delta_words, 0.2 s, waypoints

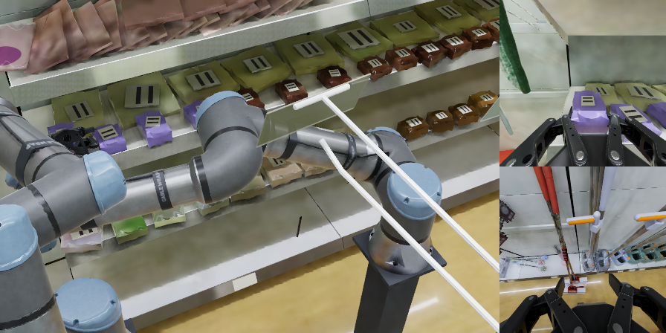R -202 752 278, 19 87 -45, -92 0 -39, 87. L -457 1009 1159, -40 26 88, 91 0 41, 60. Camera 1080, 0 69 73, 100 0 0

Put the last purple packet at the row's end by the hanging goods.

R open 1 L left 3 down 5 near 1 tipaway 0 close 41
